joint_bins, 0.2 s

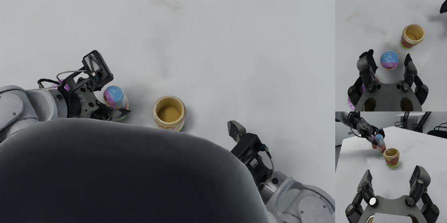R joints -86 -56 67 -92 -67 -36 -7, 404 -81 93, 53 84 -14, 84 -54 -7, 107. L joints 56 -40 -38 -94 42 -15 -19, 473 142 87, 53 -63 -57, -76 -65 0, 79. Camera 124 -36 985, 35 6 -94, 17 -98 0

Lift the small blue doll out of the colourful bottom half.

128 128 128 128 128 128 128 228 129 137 125 117 122 129 125 169
